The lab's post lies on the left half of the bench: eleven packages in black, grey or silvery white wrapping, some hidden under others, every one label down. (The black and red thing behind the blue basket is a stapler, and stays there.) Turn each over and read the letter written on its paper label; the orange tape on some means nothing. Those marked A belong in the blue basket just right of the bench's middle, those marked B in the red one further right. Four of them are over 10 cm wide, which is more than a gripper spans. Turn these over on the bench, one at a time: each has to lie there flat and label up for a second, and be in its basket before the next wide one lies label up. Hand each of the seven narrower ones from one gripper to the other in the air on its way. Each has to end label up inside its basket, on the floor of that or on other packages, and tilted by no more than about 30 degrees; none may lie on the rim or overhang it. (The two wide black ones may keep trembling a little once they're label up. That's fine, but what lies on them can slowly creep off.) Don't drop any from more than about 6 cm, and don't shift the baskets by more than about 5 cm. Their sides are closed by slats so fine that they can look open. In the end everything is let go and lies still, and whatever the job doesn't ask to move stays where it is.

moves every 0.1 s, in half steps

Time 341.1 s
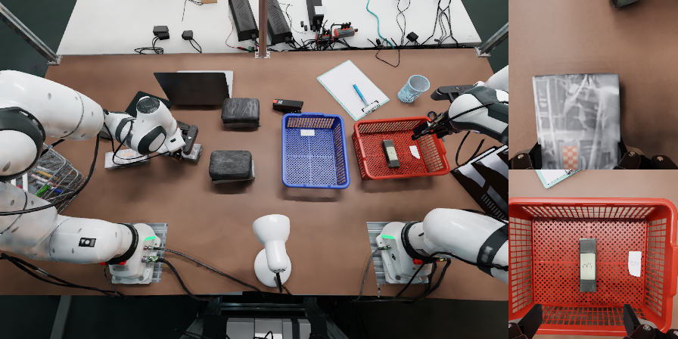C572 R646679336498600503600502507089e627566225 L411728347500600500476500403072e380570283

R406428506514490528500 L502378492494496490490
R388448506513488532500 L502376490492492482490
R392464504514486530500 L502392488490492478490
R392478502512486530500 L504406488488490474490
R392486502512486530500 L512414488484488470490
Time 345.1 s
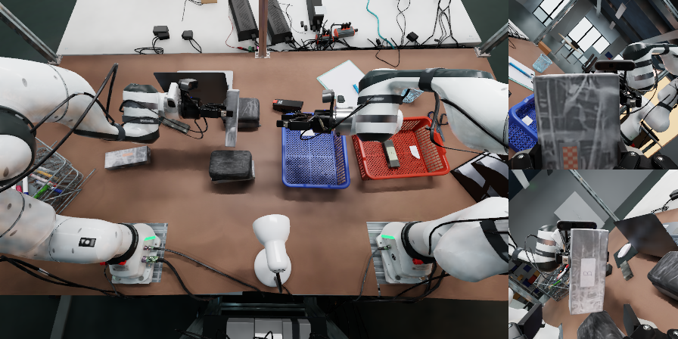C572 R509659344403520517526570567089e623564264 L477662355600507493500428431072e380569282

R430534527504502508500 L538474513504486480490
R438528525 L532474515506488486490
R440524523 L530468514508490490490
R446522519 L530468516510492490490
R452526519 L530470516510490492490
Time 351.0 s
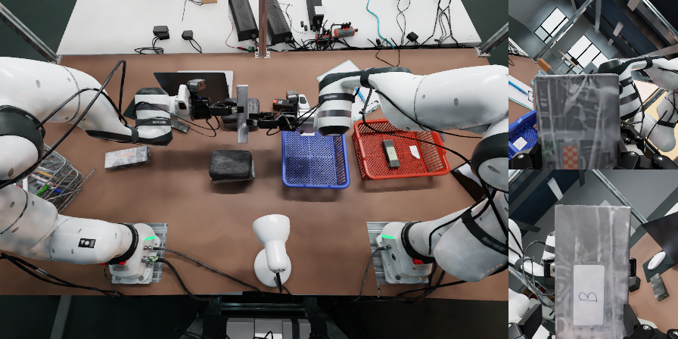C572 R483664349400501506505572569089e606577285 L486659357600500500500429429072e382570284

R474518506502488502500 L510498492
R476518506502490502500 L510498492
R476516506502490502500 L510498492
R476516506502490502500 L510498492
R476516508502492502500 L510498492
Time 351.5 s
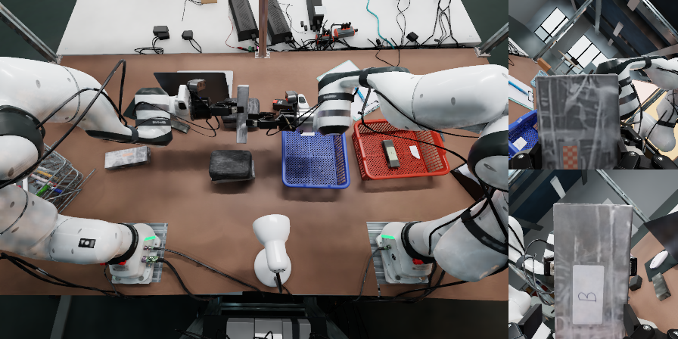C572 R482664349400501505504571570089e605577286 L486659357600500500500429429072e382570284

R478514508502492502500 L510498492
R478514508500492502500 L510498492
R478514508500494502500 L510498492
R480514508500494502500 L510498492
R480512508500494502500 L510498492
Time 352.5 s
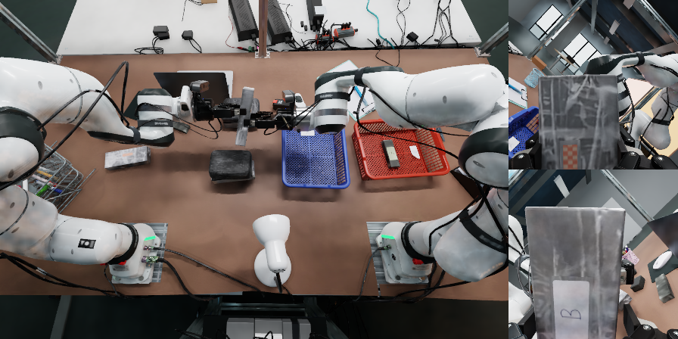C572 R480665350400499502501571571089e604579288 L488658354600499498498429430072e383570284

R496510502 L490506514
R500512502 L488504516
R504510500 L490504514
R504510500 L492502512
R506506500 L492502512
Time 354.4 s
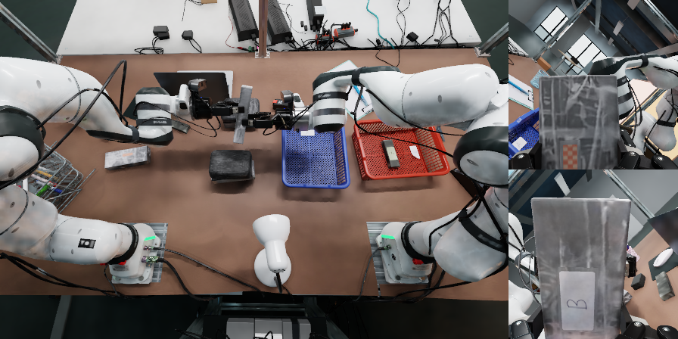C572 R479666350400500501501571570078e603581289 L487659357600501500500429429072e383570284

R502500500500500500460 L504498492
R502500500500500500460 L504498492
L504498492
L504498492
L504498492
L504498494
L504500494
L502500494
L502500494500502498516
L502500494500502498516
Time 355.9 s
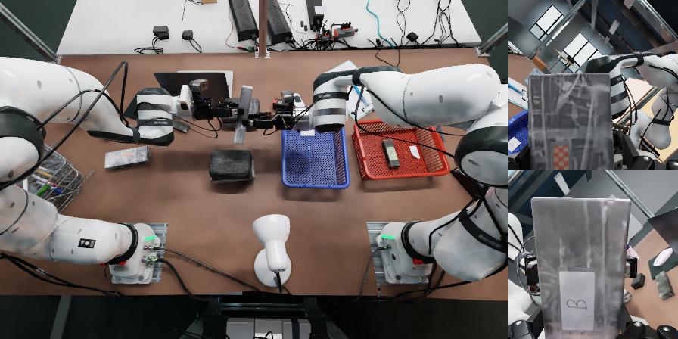C572 R480666350400500501501571570078e603580289 L488658355600499498498429429088e383570284

L492508510
L494506510
L496506508
L498504506
R520500498 L478502506
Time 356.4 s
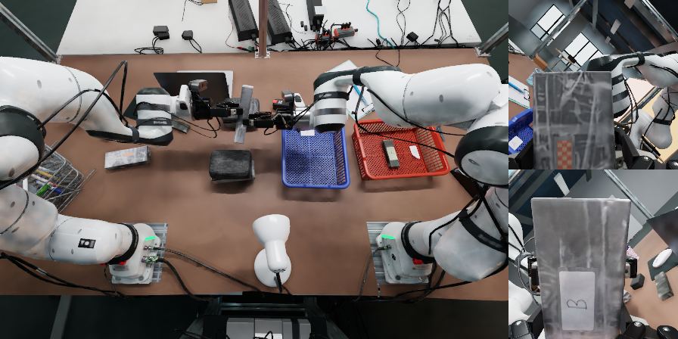C572 R480666350400500501501571570078e604580289 L487659356600500498499429429088e382571284

R540500497 L456502505
R570500495498504492490 L438500503
R592498490496506486490 L430496499
R606490482494506480490 L428492493
R588484477494506480490 L444490487
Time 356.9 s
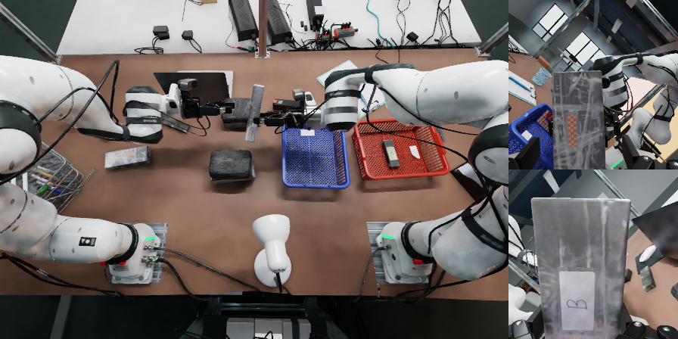C572 R492669353400507504508572568078e608577287 L476661358600501498499429430088e380571285

R588482473494506478490 L446492485502500504500
R591486469494506478490 L442494483504502510500
R599492470492508476490 L436496485506504516500
R582492473494506480490 L444492485506504514500
R586492473494506480490 L444492487506504514500
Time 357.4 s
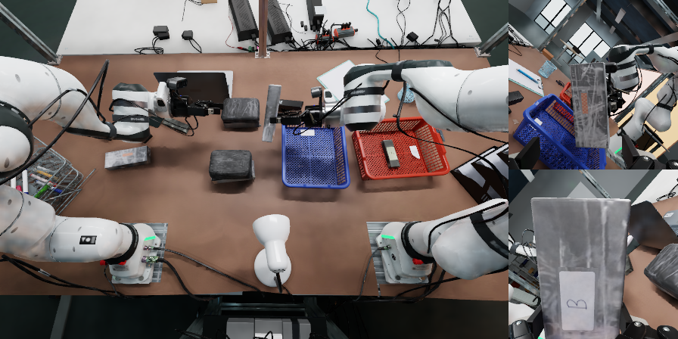C572 R507668352403521509522573565078e617569277 L466663359600508495502430428088e377570283

R590494473494506480490 L442496485508504516500
R598496474492508476490 L436500487508504518500
R582494475494506482490 L448498489506502514500
R584490473494508482490 L446498491506502516500
R588490473494508480490 L446502489508502518500
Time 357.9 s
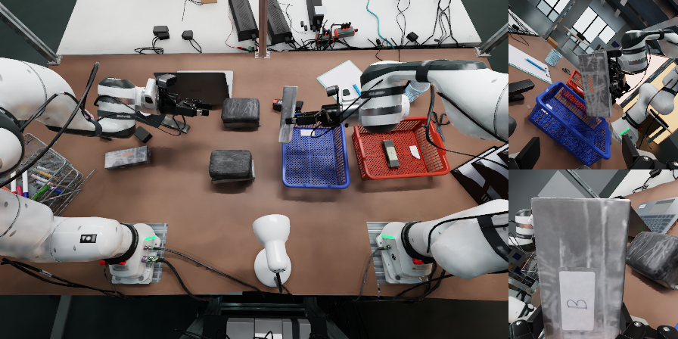C572 R521669351407534512534572561078e623565269 L456665359598516492505433426088e375568281

R598494474492508478490 L440504491508504520500
R580490473494506482490 L450498493508502516500
R582488473494506484490 L448498493508502516500
R586492473494508482490 L446500495508502516500
R594494474492508478490 L442502497510504518500
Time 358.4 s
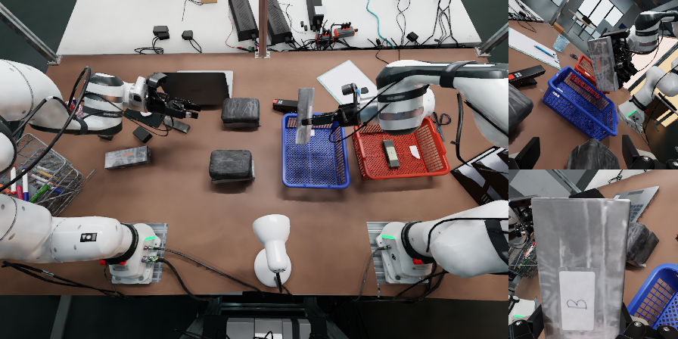C572 R538671350414549515548568555078e630563258 L444668358595528489510437423088e373567278

R578492475494506482490 L454498497508502514500
R578488473496508484490 L452496499508502516500
R584490473496508482490 L450498501508504518500
R594494474494508478490 L444500503510506520500
R576492475494506484490 L456496503508504514500
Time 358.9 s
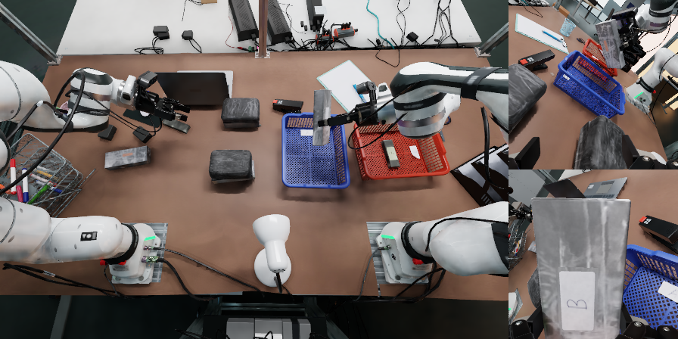C572 R554672348423562517561563549078e635562249 L433671358591539487514441421088e372566276

R578490475494508484490 L454496505508504514500
R582492475494508482490 L450498503508504516500
R592496476494508478490 L444500503510504518500
R574492477496506484490 L456496503508502514500
R576492475496508484490 L454494503508504514500
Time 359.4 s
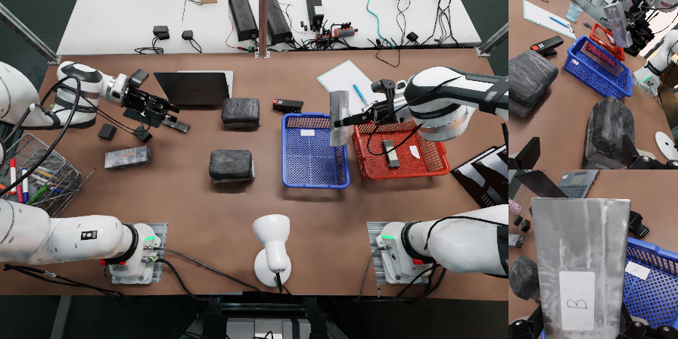C572 R569672347433572517571556543078e639562240 L423674358586549485517445418088e371566275

R580494473496508482490 L452496503510504516500
R588496473494508480490 L444500503510506518500
R570492475496506484490 L456496503508504514500
R570492473494506484490 L456496503508504514500
R574494471494506482490 L452498503510504516500
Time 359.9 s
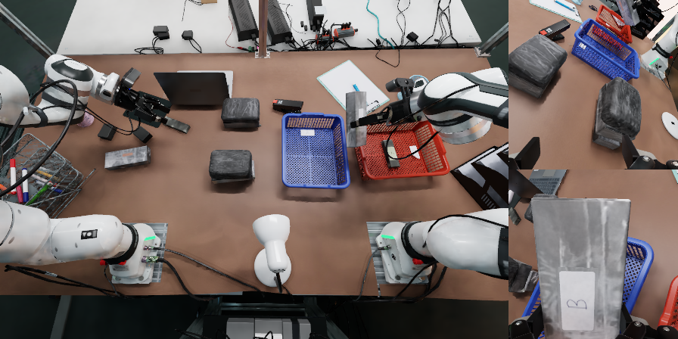C572 R585673347444581519580547536078e639564232 L412676359580558484520450416088e370566274

R583496469492506478490 L446500503510506518500
R564494471494504484490 L458494503508504514500
R566494471494506482490 L456494503508504514500
R572496471494506480490 L454498503510506514500
R582498471492506478490 L446500503510506518500
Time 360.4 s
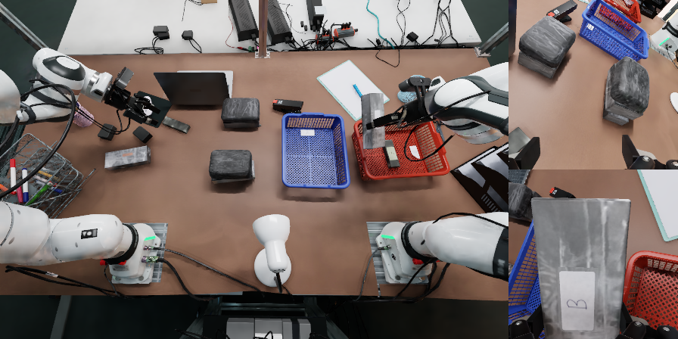C572 R601674345457589517588537530078e637565226 L401679359572567483522455414088e369565273

R564496475494504482490 L458496503510506514500
R566496475494506482490 L458496503510506512500
R570498475492506480490 L454498503510506514500
R582498473492506476490 L446500503510508516500
R564496477492504482490 L458498503510506512500
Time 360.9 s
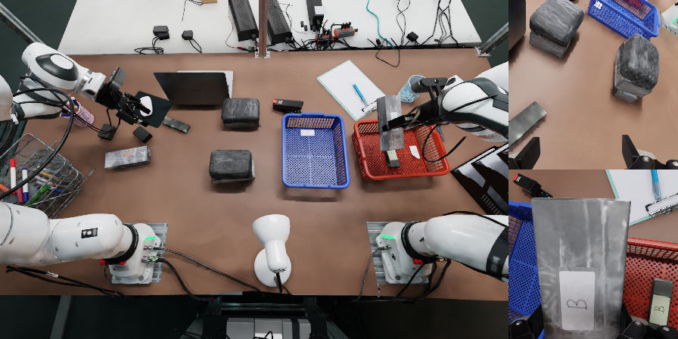C572 R617675343470594515594526524078e633566224 L390682360564575483524460412088e368565272

R566494479494506482490 L458496503510508512500
R570494479492506480490 L454498503512508514500
R580494479492506476490 L446500503512510516500
R562492483492504480490 L460498501510508512500
R564490485492506480490 L458498501510510512500
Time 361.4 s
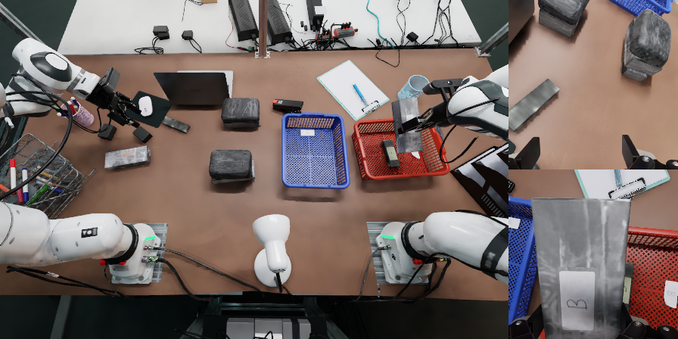C572 R632676341484598513597514518078e629566223 L380684361555582484526465410088e367565272

R570490485492506478490 L454500501512510512500
R582492483490506476490 L446502503512512514500
R564492485492504482490 L458498501512510510500
R564498487492506482490 L458500501512512512500
R570504489490506480490 L454502501512512512500
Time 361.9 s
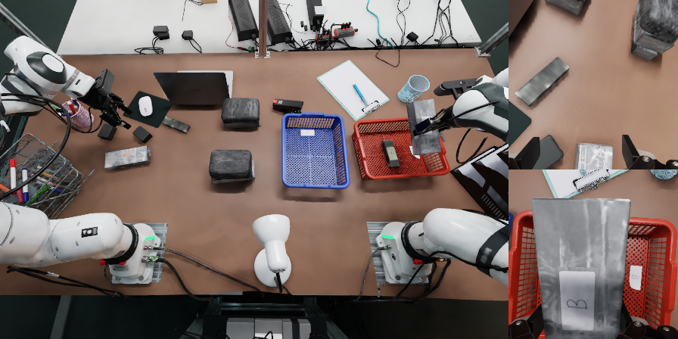C572 R647676339498600510599501513078e626566224 L369686361545588485526471408088e367565272

R580510489490506476490 L448504501512514514500
R562510493490504480490 L460502499510512510500
R554532497490504480490 L458506495510512512500
R550554501488506478490 L456512493512512514500
R554574503488506476490 L448520491512514516500
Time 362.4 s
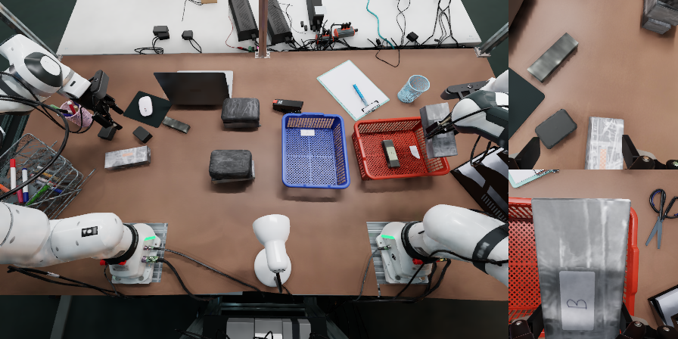C572 R660679337514599505599486507078e623565228 L358689362534593487525477406088e366565272

R536566503490504484490 L466516487510512510500
R518578504492502492490 L472524478510512510500
R504586506 L472532472510514512500
R498598506 L469540465510514514500
R494586502 L479532468508512510500
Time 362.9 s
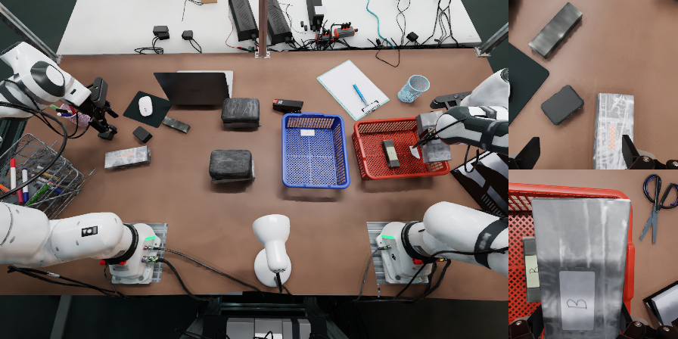C572 R665693337520598502598480505078e625563240 L350695360524596489524483404088e366565272

R496590502 L489538456510512514500
R502592504 L495548448510514518500
R504582504 L503544446510514516500
R502590502 L517548436510514518500
R500592502 L527544438510512518500
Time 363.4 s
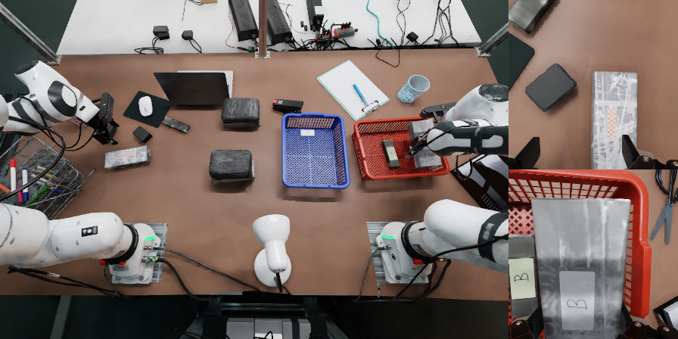C572 R667706337521598502598479505078e631562253 L345705354512599491519489402088e366565271

R496588504 L531540441510510518500
R492568502 L531522453508508512500
R488558504498496506490 L529516456506506506500
R490548508 L525512462506504502500
R492544510 L523512464
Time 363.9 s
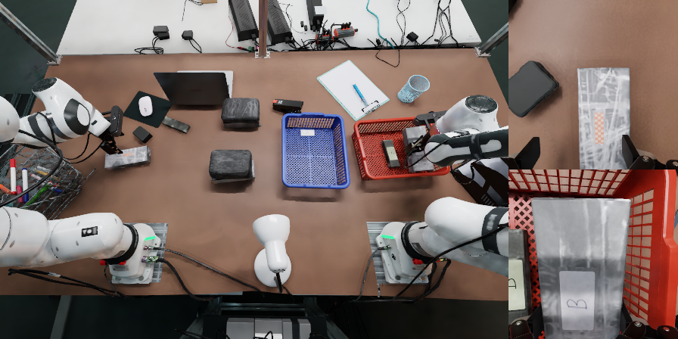C572 R667717336520598501598480506078e638563264 L347712347505600494516493402088e367564269

R490540510 L523512466
R490538510 L522508470
R490536510 L522506474
R490534508 L520506476
R492532508 L520506476
